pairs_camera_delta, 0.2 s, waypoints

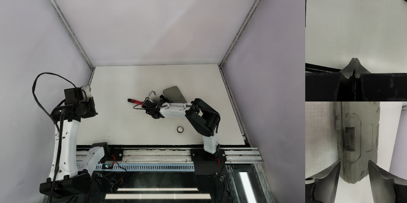R 111 15 899, 36 -44 82, 57 -60 -56, 50. L -323 60 723, -9 -7 99, 98 -19 8, 0. Camera 851, -3 -51 -86

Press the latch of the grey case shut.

R: position x=-14 y=-4 z=+9 rotation rx=-5.5 ry=-4.3 rz=+5.0 grip=+16
